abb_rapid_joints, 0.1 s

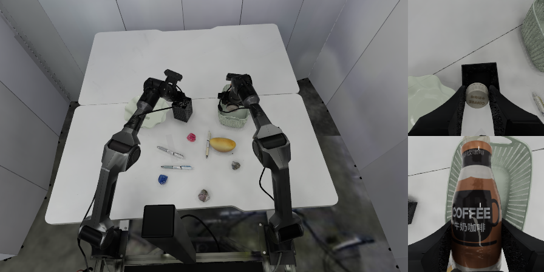R joints 14 134 -128 -4 68 22, 539 -180 149, 37 3 -93, -11 -99 -7, 56. L joints -24 140 -142 -1 62 6, 565 68 163, 49 -23 -84, -47 -88 -3, 30. Camera -124 -49 963, 52 0 -86, -2 -100 -1
T_ROB_R: MoveAbsJ [14.1,134.1,-127.9,-4.4,67.9,22.4], vmax, fine, tool0;
T_ROB_R: g_MoveTo 55.5;
T_ROB_L: MoveAbsJ [-23.9,140.2,-142.3,-0.6,61.8,5.9], vmax, fine, tool0;
T_ROB_L: g_MoveTo 30.4;

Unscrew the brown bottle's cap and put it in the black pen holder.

T_ROB_R: MoveAbsJ [13.7,134.6,-128.8,-6.3,69.0,24.8], vmax, fine, tool0;
T_ROB_R: g_MoveTo 15.0;
T_ROB_L: MoveAbsJ [-25.1,142.5,-145.2,2.0,60.5,7.2], vmax, fine, tool0;
T_ROB_L: g_MoveTo 0.0;
